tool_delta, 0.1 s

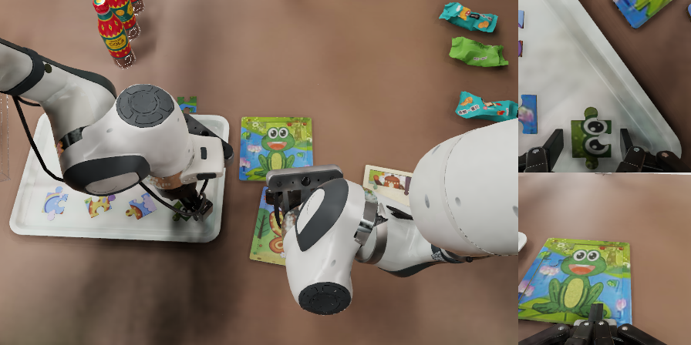R 59 842 383, -5 62 78, 100 0 7, 0. L -154 848 327, 0 100 -1, 77 -1 -63, 62. Camera 861, -1 91 42, 100 1 0

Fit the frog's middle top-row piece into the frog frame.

R484501508500496500500 L499499500501501500500
